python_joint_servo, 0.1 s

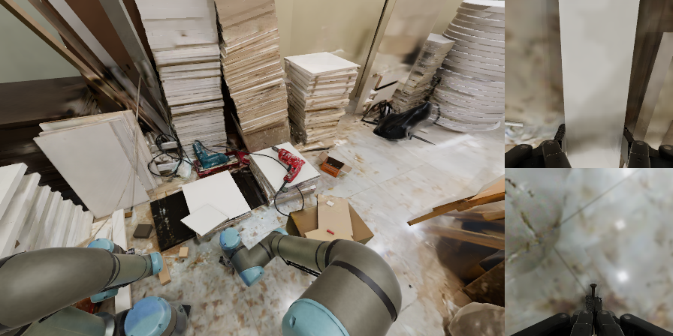R joints 131 -79 132 -143 -90 -130, 224 71 14, 0 -1 -100, -14 -99 1, 3. L joints 114 -87 157 -179 -79 -2, 231 612 21, 21 31 -93, -50 85 17, 56. Camera -73 -12 987, 70 2 -71, 5 -100 2
right.servo_j([2.292, -1.372, 2.297, -2.502, -1.568, -2.271])
right.gripper.move(0.003)
left.servo_j([1.996, -1.521, 2.732, -3.120, -1.378, -0.034])
left.gripper.move(0.056)

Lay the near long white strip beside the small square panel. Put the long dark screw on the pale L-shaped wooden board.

right.gripper.move(0.000)
left.servo_j([1.996, -1.514, 2.733, -3.136, -1.379, -0.034])
left.gripper.move(0.016)
